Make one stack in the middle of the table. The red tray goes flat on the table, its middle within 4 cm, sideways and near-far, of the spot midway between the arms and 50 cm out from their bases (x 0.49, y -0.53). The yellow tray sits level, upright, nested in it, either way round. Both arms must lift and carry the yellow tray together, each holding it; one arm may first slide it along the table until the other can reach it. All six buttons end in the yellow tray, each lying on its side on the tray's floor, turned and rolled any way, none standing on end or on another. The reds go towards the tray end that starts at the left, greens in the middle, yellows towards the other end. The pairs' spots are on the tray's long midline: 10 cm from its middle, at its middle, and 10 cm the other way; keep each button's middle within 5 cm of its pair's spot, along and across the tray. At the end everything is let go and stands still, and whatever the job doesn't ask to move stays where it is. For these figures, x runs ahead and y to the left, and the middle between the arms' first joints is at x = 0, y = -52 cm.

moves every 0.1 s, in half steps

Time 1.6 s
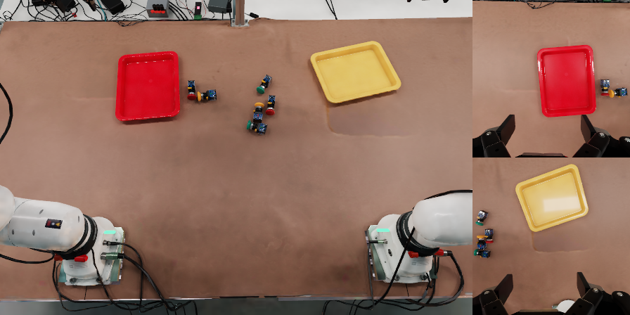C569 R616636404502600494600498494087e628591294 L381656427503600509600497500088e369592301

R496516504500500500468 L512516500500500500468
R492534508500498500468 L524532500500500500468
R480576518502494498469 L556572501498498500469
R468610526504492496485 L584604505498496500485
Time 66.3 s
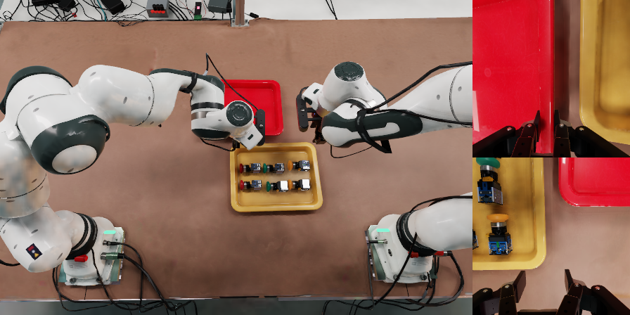C569 R565736361500600500498500600057e618591291 L492751370497596528498528404020e411612314

L522530518506498494490
L520528518504498494490
L518528516504498496490
L518526516504498496522
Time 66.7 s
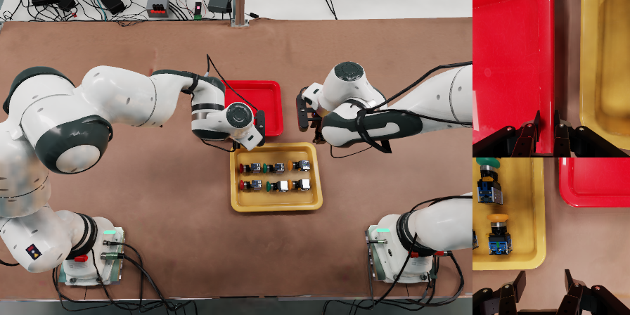C569 R565736361500600500498500600057e618591291 L493752370497596528498528404020e412613314

L518522516504498496522
L520520516504498496522
L520520516504498496515
L516502510
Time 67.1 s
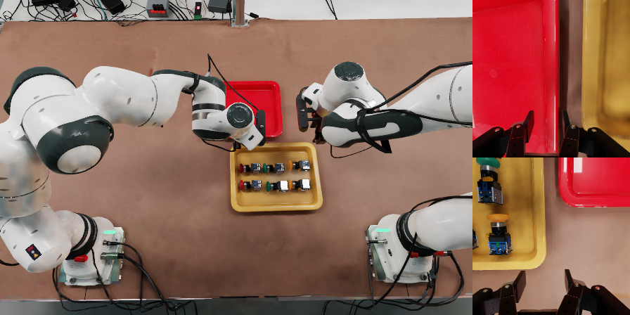C569 R565736361500600500498500600057e618591291 L493752371497596529499529404042e412613314

L514486500
L510448482
L508414468
L507400420492498498514
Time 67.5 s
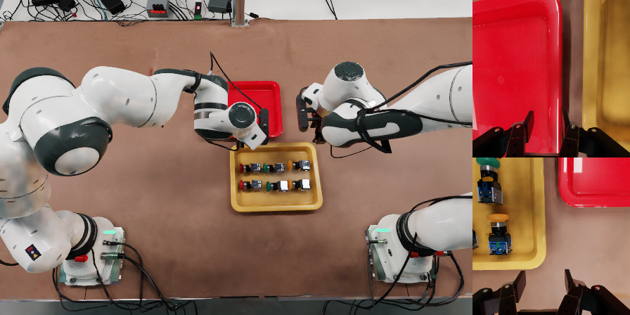C569 R565736361500600500498500600057e618591291 L497747370500595531499531405042e412612312

L502400374486496500514
L500428330476498502514
L496456306470500504500
L497484298466500504500
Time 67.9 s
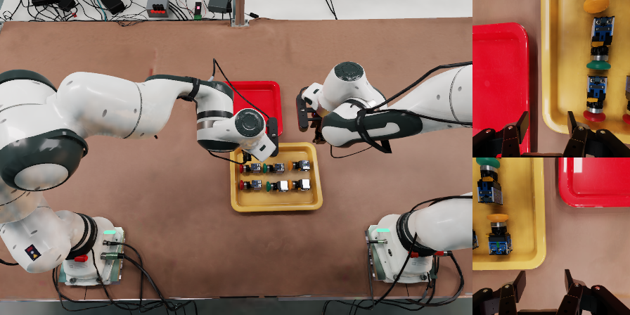C569 R565736361500600500498500600057e618591291 L502736348501597522501522403056e408605305

L500500300464500504500
L502514304466500504500
L504520306468500504500
L504524316474500504500
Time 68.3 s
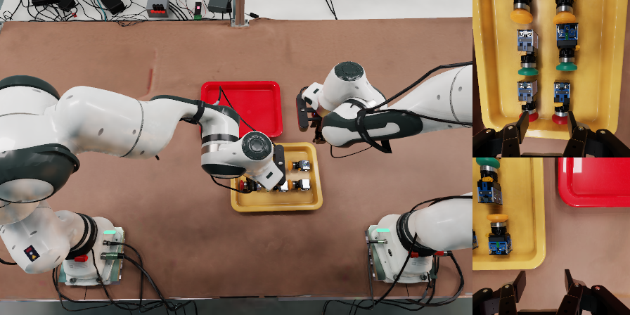C569 R565736361500600501498499600057e618591291 L505738320500600508500508400056e408604300

L506530324480498504500
L504530360486496504500
L505530390488496502500
L501522434490496502500
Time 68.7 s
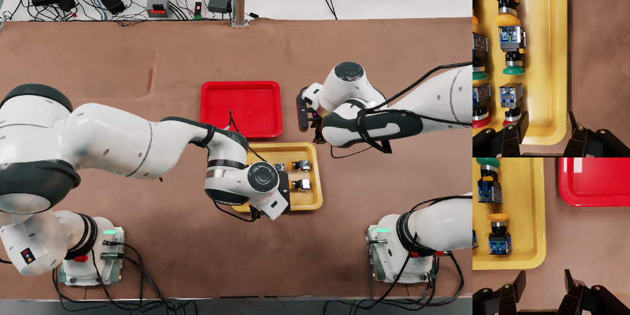C569 R565736361500600501498499600057e618591291 L506741300499600504500504400056e411604297

L500514464492496500500
L498508484492496500500
L500504488494496500500
L500504488494496500500
L500504488494496500500
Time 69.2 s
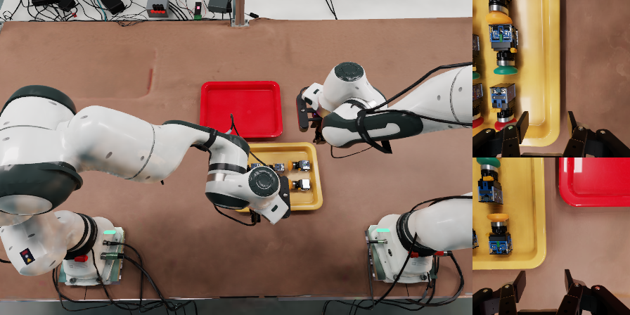C569 R565736361500600501498499600057e618591291 L506742298498600503500503400056e412605297

L500504488494496500500
L500504490494498500500
L500502492
L500502496
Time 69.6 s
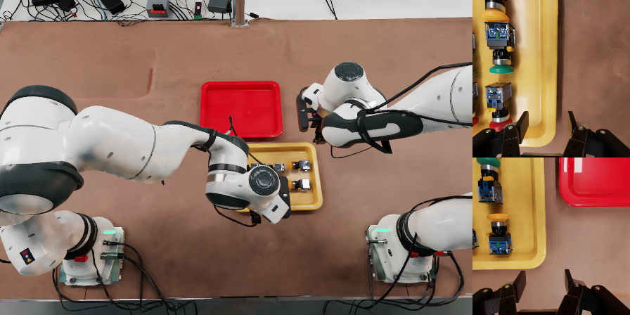C569 R565736361500600501498499600057e618591291 L506743296498600501502501400056e412605297

hold
hold
hold
hold
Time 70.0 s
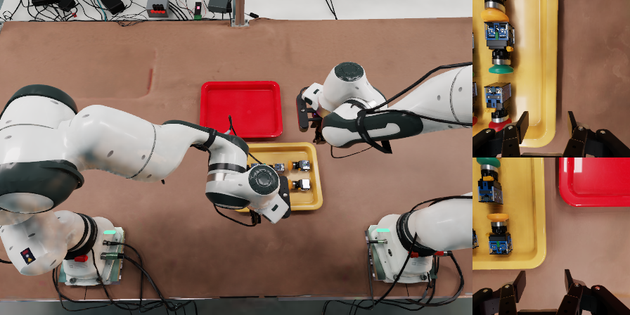C569 R565736361500600501498499600057e618591291 L506743296498600501502501400056e412605297

hold
hold
hold
R478502494500500504500
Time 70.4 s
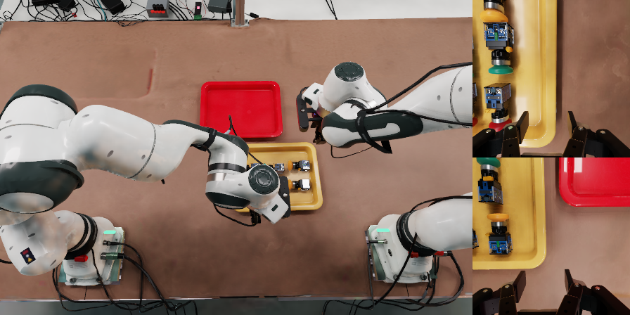C569 R565736361500600501498499600057e618591291 L506743296498600500501501400056e412605297

R456502489500500508500
R424510481500502516500
R394518477500504524500
R404548485498504528500 L504518500
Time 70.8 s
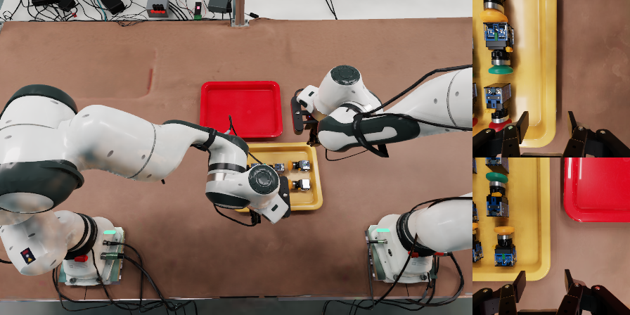C569 R557735358495600502497498600057e617591291 L506743296498600500501500400056e412605298

R426580495496504528500 L508536502
R456608503496504524500 L508558502
R472624508494504520500 L508574504
R482608506494504514500 L506568510
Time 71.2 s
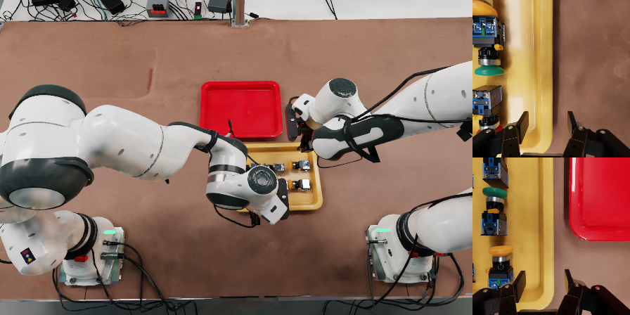C569 R552746357486599502497497600057e614594300 L506749295498600497502497400056e415608299

R488586506494504510500 L504556512506500500500
R490554508498502508500 L504534512508500500500
R488528510500502506500 L504514512510500500500
R484514512 L504502512512500500500
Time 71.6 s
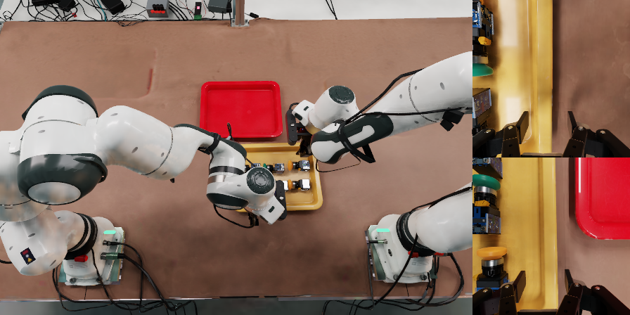C569 R552754356485599500498499600057e612598307 L505755295498600495502495400056e418611301

R484510510 L506498514512500498500
R484510510 L506498514512500498500
R484510510 L504498516512500500500
R484510510 L502500516512500500500
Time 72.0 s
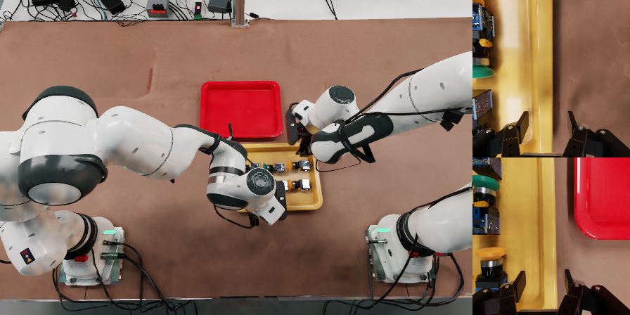C569 R552754356484599501498499600057e612598307 L506755295498600497501497400056e418611301

R486510508 L502498512510500500500
R488512506498500504486 L502498508506500500488
R492512504498500502486 L500496504504500500488
R494510502498500502460 L498498504502500500460
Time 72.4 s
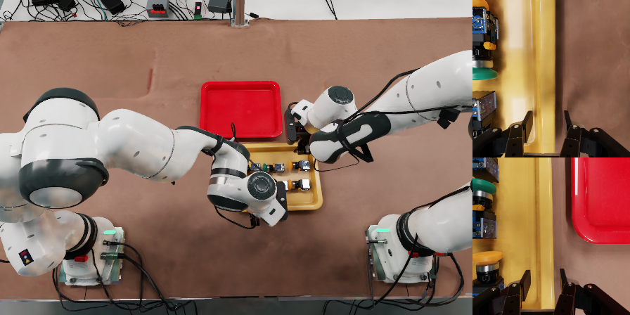C569 R551755357483599501498499600043e611599309 L507755296499600500501500400045e418611300

R498506500498500502460 L498498504500498500460
R500500500500500500460 L496498502500500500460
R502496500500500500473 L498498502500500500472
R504496500500502500475 L498498500500500500476
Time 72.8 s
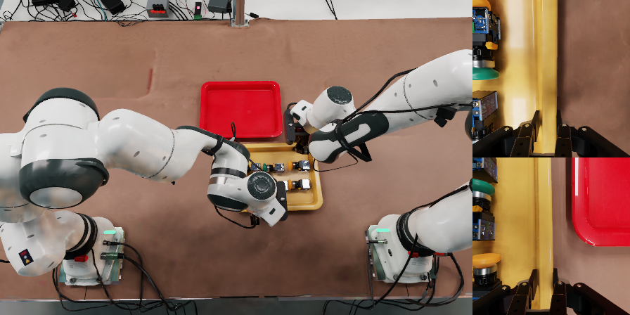C569 R550756357483598501498499600024e611600310 L507755296499600501501501400025e418611300

R504496500500502500475 L498498500500500500476
R504482500500502500475 L498484500500500500476
R504468500 L498470500
R504440500 L498442500
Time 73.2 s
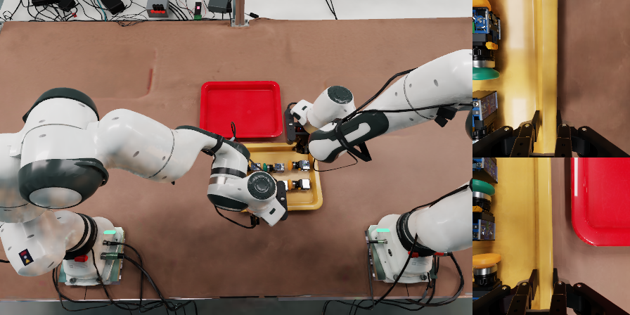C569 R550755357482598500499499600024e612599309 L506755297498600501501501400025e418610300

R504412498 L498414500
R500396506 L494402506
R496390512 L488398514
R485408542 L473418544
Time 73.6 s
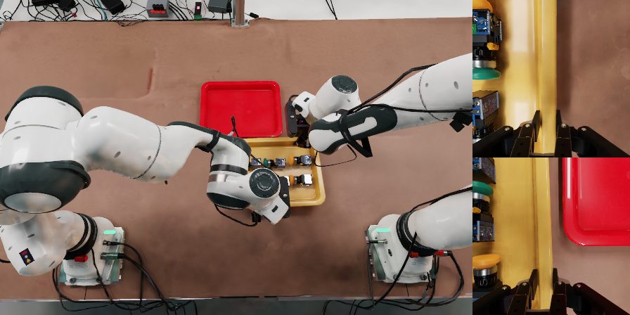C569 R549745360482598500499500600024e614596304 L507744299498600504502504400024e413606298

R473428566 L459438573494502500490
R461456596 L445464603492504500490
R451478617 L438482623490502500490
R444496629 L432498631490502500490
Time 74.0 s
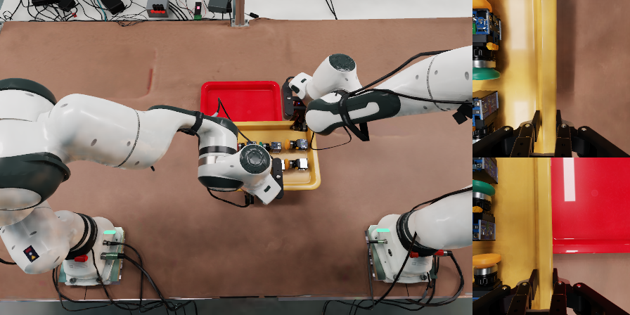C569 R545737374481598502500497600024e615597305 L501738314498600505500505400024e406602299

R438510631496502496490 L430506633490500500490
R436518631496502496490 L430510631490500498490
R436518631496502494490 L430510629490498498490
R436514631498502492490 L432510629492498498490
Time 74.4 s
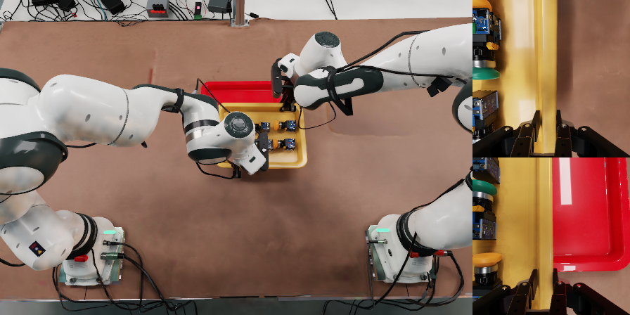C569 R537739394479598502500498600024e612606320 L491739335497600504498504400024e402601304

R436510631498502492490 L434508629492498498490
R438512631498502490490 L438512627492498498490
R442516631498502490490 L440514627492498496490
R450520623500500490490 L449520617492496496490
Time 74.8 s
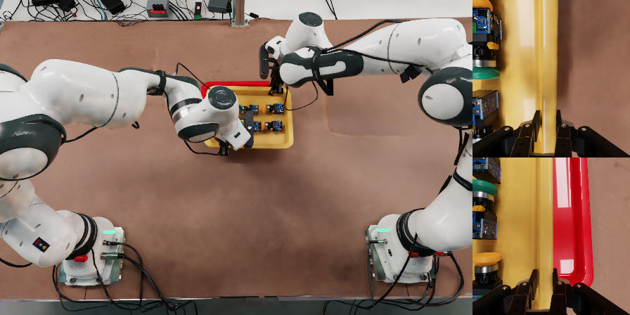C569 R527740413478597501501499600024e607618332 L481740355497600505498505400024e398602309

R455526615500500490490 L459524609492496496490
R469524590500500488490 L475526582490498496490
R481522572500500488490 L487526562490498496490
R493514546502498486490 L498520536490498496490
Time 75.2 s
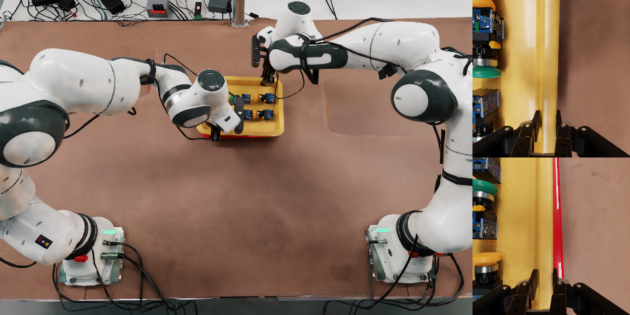C569 R521744426477597500502501600024e603631339 L475743368497600504498504400024e397604313

R500504526502498486490 L508514516492498496490
R506496514504498488490 L512508504492498496490
R508492508504498488490 L512504500492500496490
R510490506504500488490 L512502498492500496490
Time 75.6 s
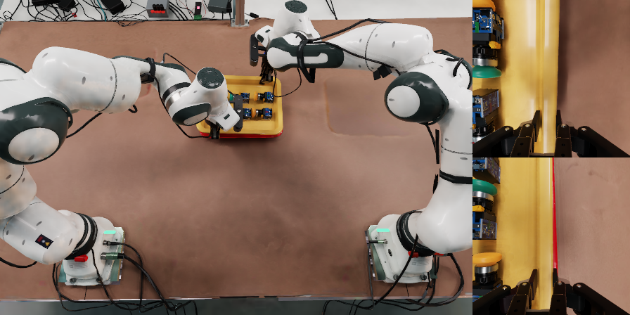C569 R521745428478598499502501600024e602634340 L474743369497600504499504400024e397605315

R510490506504500488490 L512504498492500496490
R508492506504500490490 L510504498494500496490
R506496504504500492490 L508506498494500498490
R504498502 L504506498
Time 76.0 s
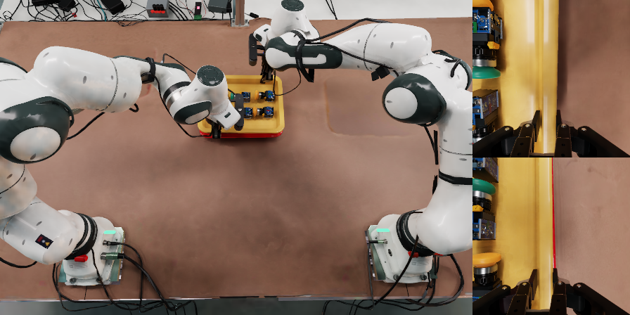C569 R522745428482598500501500600024e600634340 L476744369498600502499502400024e397605315

L502504498
hold
hold
R498496500 L496500496
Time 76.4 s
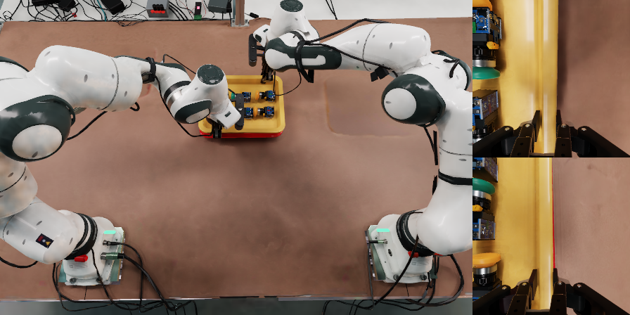C569 R522745429483599501501499600024e600635340 L476744369499600501499501400024e397606316

R498496498 L496500496
R498496498 L496500496
R498496500 L496500496
R498496500 L496500496
R498496500 L496500496
R498496500 L496500496
R498496500 L496500498
L498500498
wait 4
R496498504502498500490 L500506498502496500490
R492502508502496500490 L500510498502494498490
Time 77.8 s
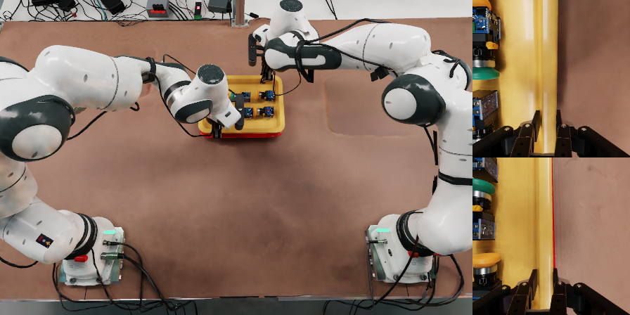C569 R521744428483599501501499600024e600634340 L476744369498600500499500400024e397606316

R492512512 L500520500504494498490
R490520514502494500490 L500530502504494498490
R490530516 L500538506504494498490
R490538518 L500544508504494498490
R492542520 L498546510504494500490
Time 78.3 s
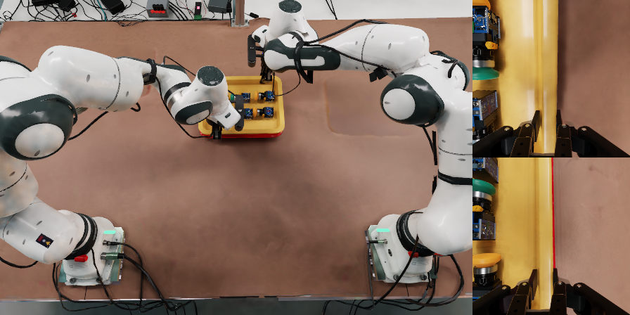C569 R521746428484599501500499600024e600635340 L476746369499600500500500400024e398606317

R492542520 L498544512504496500490
R492538520 L498540512506496500490
R494534520 L500536512506496500490
R496532520 L502532512506496500490
